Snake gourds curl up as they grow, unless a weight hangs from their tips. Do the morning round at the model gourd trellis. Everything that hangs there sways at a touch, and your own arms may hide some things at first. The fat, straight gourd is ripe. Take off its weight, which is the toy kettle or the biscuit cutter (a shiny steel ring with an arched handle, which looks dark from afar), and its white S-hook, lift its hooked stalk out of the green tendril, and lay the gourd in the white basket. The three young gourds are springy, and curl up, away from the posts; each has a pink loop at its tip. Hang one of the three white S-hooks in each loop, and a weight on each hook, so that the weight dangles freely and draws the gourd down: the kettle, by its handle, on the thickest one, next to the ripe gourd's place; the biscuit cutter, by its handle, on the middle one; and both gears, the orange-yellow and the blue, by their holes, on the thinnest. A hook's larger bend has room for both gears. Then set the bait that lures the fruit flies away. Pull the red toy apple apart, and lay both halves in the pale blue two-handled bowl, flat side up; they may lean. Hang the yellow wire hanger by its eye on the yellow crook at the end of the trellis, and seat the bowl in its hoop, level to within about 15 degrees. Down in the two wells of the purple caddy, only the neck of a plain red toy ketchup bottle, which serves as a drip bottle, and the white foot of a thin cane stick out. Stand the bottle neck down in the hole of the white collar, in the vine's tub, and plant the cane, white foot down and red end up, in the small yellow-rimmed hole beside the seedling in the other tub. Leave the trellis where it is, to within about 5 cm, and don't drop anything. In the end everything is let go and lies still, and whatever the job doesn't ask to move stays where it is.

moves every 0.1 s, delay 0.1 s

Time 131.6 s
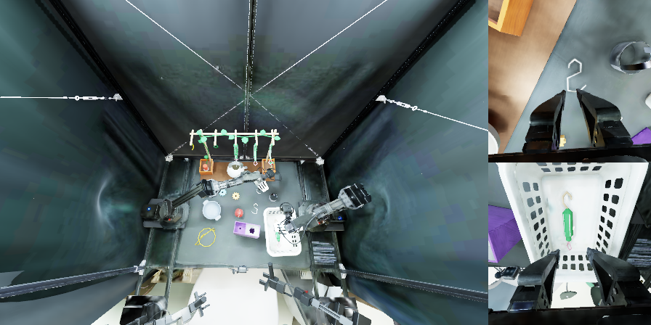C564 R559779272499600501600501503042 L531803346517599504553494415016

R498501498 L501492498
L501491499
L501492499
L501491499
L501492499
L501492499
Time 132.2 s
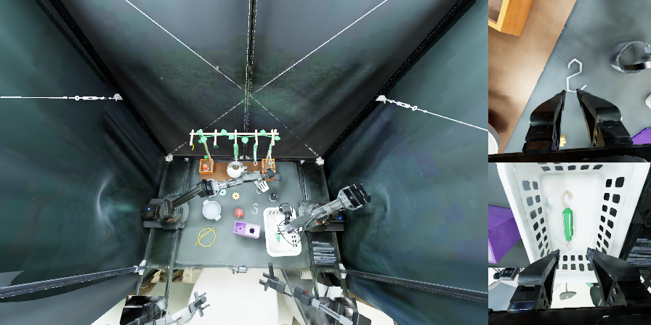C564 R559779272500600501600500504042 L531803346517599504553494415016

L501492499
L501492500
L501490500
L501492499
L502490498
L501492499
L501499499500500500500
L500507498500501502500
L500514498500501503500
L498521499500501504500
L499517499500500503500
L498514498499500503500
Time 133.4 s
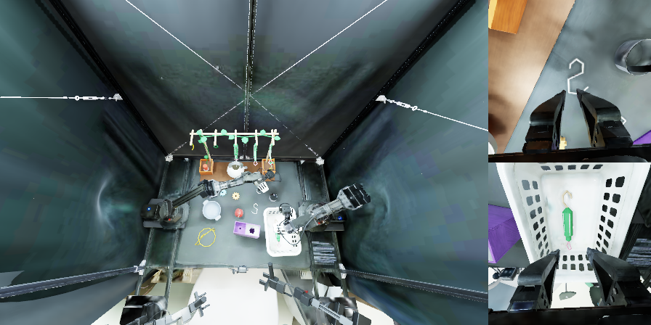C564 R559779272500600501600500504042 L531808346513599503553496415016

L498512498
L498510498
L499510499
L498510499
L498511498
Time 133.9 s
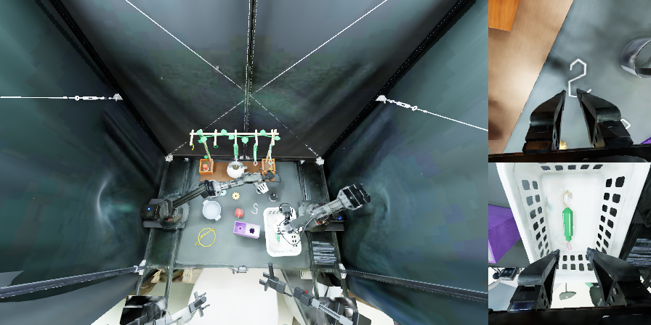C564 R559779272500600501600500504042 L530811346512599503553496415016

L499511498
L499511499
L498513500500500502500
L498509500
L499507499
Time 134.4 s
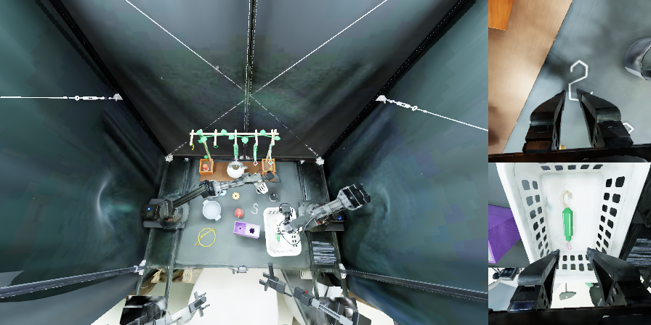C564 R559779272500600501600500504042 L530814346512599503553496415016

L500504499
L500503499
L500502499
L500503499
L500502500
L500503500
L500502500
L500503499
L500502499
L500502499
hold
L499503500
L500503499
L500502500
L500502500
L500502500
L500502500
L500503500
L500502500
L500502500
hold
L499502499
L500501500
L500505499
L500508500
L500508500
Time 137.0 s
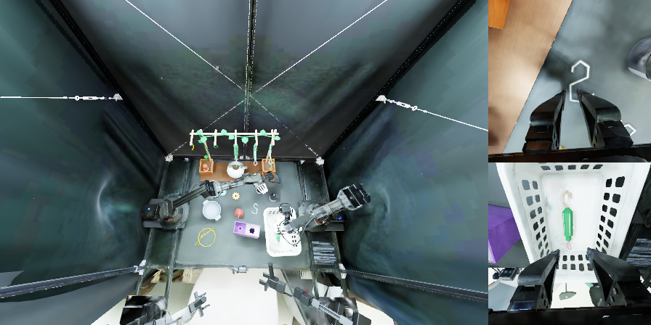C564 R559779272500600501600500504042 L530814346511599503553496415016

L500505499
L499504499
L499504499
L498504500
L498504500
L499504499
L499503499
L499504499
L498504499
L499504499
L499503500
L498504500
L499504499
L498503500
L499504499
L498505499
L499504499
L498504499
L499504499
L499503499
L498505499
L499504499
L499503499
L498504499
L499504499
L499503499
L499504499
L498504500500500501484
L499504499500500501484
L499503500499500501495
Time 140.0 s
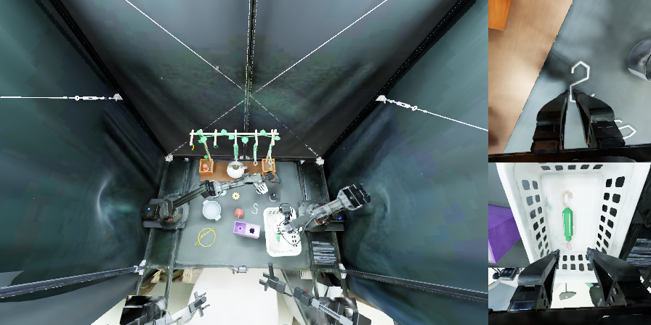C564 R559779272500600501600500504042 L530814346512599503553496415004

L499504500
L499504499
L499504498
L499504498
L499503498
L498505499
L498504499
L499503498
L499504498
L499504498
L499503498
L499504499
L499504498
L499504498
L499503499
L499503498
L499504499
L499503499
L499503499
L499503499
L499503499
L499503498
L499504499
L499503499
L499503499
L499503499
L499503499
L499503499
L495490497
L491477495500500502498
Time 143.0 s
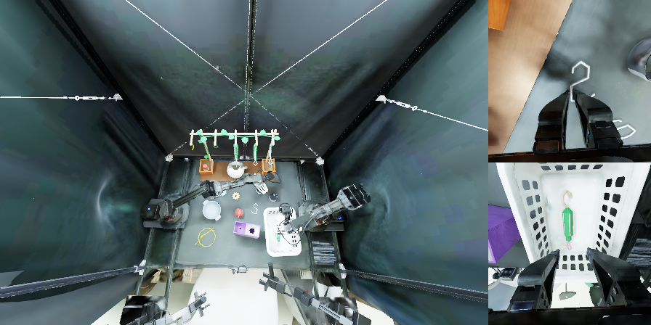C564 R559779272500600501600500504042 L530814346511599503553496415003

L492472495503501499498
L498465497507501495498
L505470499512502490498
L508478499516502487498
L510483499517504485498
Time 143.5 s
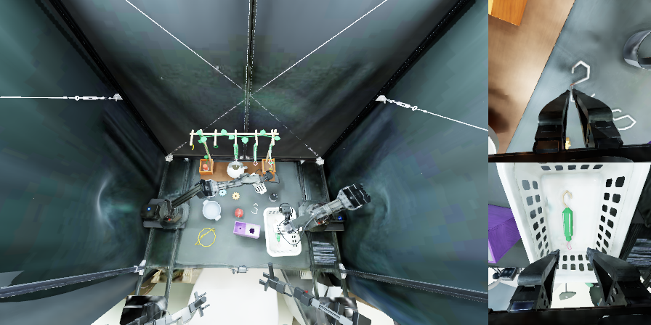C564 R559779272500600501600500504042 L528808346515598511551502414003

L510483500517506484498
L511482501515507483498
L510484501514508482498
L510484502512509482498
L510484502511510481498
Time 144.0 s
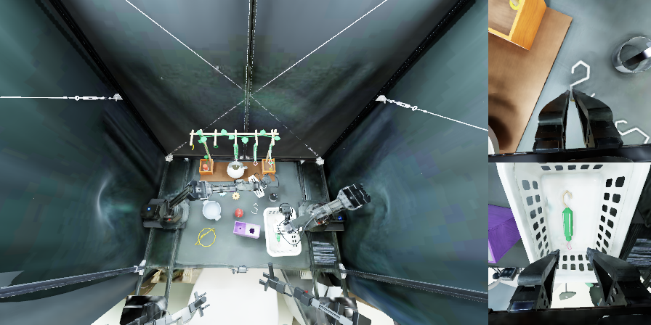C564 R559779272500600501600500504042 L532805347538588530544511411003

L510484501509512481498
L510485500508513481498
L509484501506513481498
L508485505505512481498
L507486507502512482498
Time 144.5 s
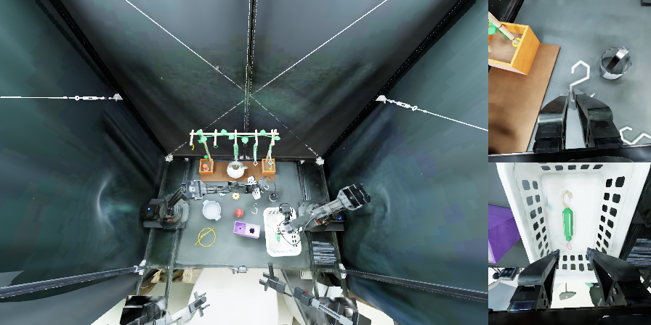C564 R559779272500600501600500504042 L537801346566570529530511405003

L506489505501514483498
L507490502499515483498
L506492502498515483498
L507491502497515483498
L508493502496516484498
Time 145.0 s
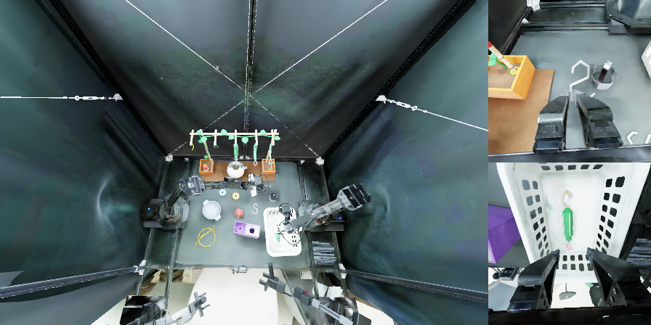C564 R559779272500600501600500504042 L542795346588547509508505400003

L506497502495516486498
L506496503495516486498
L505492503497510490498
L505487504499504493498
L503491502500501497498
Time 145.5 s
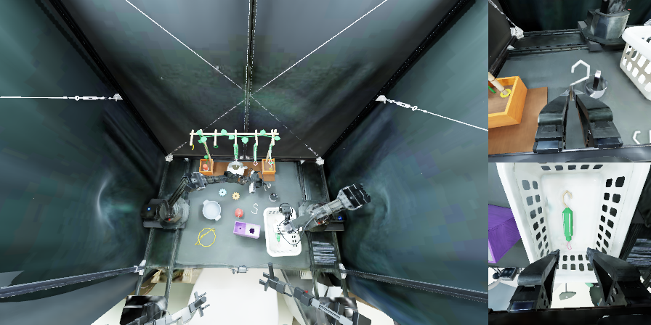C564 R559779272500600501600500504042 L544792347595531490489501401003

L502497501
L501498501
L501499501
hold
L501498502
L501499501
L501499501
L501498502
L501498502
L501498502
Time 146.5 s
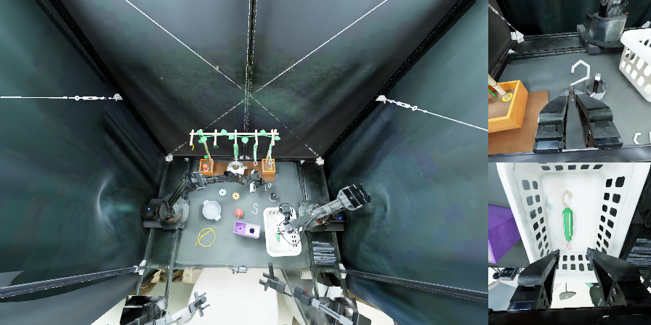C564 R559779272500600501600500504042 L544791346595530490489502401003

L501499502
hold
hold
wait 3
L499501501
hold
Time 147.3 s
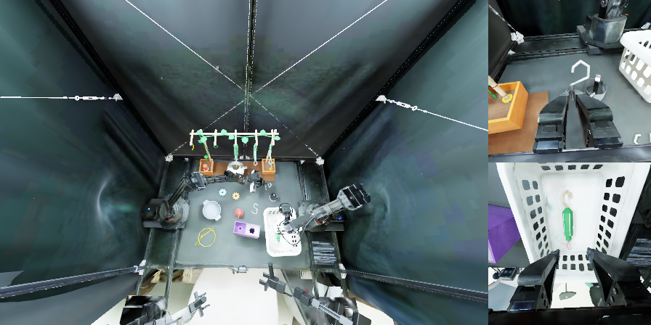C564 R559779272500600501600500504042 L545791346595530490489502401003

hold
L507502499
L515505497
L519508495
L520508492
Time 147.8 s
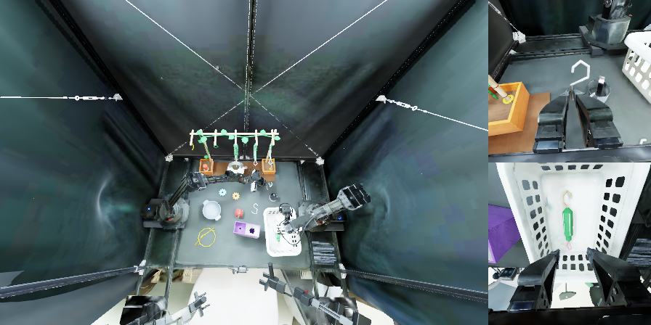C564 R559779272500600501600500504042 L547792348595529491490501400003

L520508489
L519508489
L515505492
L512504493
L510503494
